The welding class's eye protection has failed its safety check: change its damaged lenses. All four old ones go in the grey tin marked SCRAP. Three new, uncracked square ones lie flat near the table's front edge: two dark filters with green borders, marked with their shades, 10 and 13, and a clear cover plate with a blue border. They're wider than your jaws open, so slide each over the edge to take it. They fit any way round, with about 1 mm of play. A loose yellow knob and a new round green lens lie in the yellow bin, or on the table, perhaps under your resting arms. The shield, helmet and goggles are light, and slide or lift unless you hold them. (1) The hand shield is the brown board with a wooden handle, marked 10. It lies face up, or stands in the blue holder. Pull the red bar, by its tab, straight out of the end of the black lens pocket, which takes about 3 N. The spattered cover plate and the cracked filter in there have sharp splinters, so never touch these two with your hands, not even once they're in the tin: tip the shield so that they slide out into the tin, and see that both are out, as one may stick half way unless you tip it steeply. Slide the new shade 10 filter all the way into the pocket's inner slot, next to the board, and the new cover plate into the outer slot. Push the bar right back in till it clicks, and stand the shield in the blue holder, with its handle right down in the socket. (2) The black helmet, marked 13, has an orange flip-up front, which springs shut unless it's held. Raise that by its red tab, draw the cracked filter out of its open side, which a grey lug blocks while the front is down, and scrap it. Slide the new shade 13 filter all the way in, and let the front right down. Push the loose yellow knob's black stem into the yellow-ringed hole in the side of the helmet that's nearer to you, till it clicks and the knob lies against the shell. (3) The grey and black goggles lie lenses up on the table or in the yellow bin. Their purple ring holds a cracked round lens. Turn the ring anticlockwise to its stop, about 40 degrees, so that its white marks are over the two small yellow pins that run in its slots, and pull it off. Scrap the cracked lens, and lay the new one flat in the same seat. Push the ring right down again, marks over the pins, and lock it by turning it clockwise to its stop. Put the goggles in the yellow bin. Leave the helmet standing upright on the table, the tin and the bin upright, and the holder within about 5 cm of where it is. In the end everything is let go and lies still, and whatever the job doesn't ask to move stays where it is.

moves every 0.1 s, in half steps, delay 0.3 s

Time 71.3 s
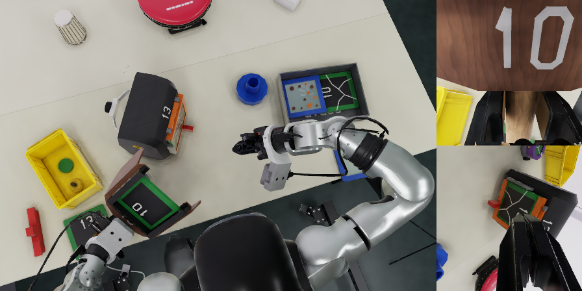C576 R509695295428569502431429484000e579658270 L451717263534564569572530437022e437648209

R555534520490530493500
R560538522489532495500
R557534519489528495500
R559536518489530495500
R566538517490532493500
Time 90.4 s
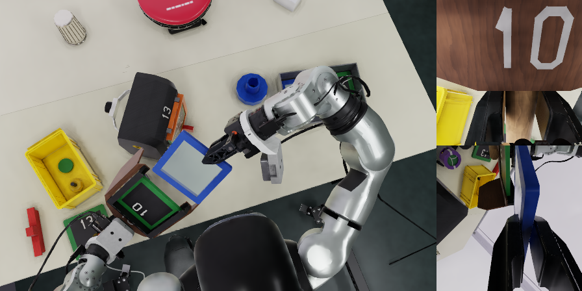C576 R494657281424555465476427436007e560649283 L451717263534563569572530437022e437648209

R485514494
R485512494
R485510495
R487504496
R486498498
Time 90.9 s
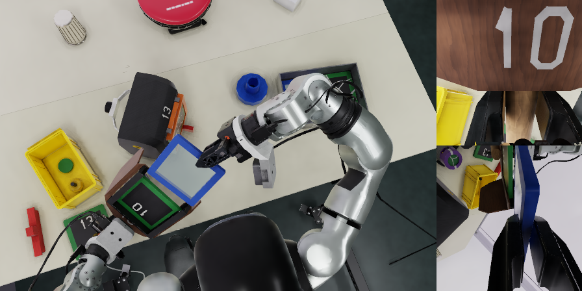C576 R491660280424556467475428436007e560651284 L451717263534563569572530437022e437648209

R489496501
R489496501
R493500502500502500494
R496500501502504501494
R497502497503506503494
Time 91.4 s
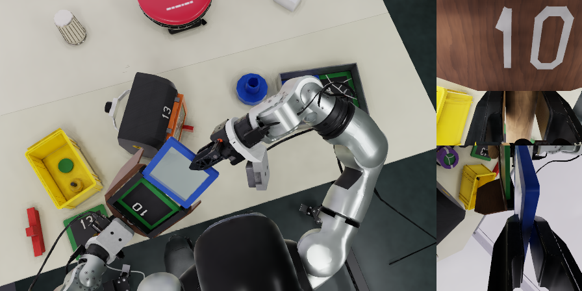C576 R488660279424556466475428436007e559651285 L451717263534563569572530437022e437648209

R497504495503508505494
R498506493504510507494
R497506491503510509494
R497504491504508507494
R497504491504506507494
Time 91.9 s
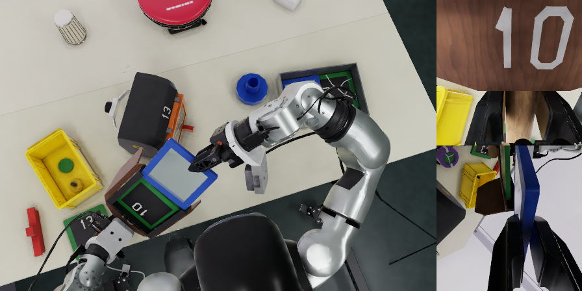C576 R488660279423555469474428436007e560652284 L451717263534563569572530438022e437648209

R497502491503504505494
R495502488
R493504490
R493506490
R490508491
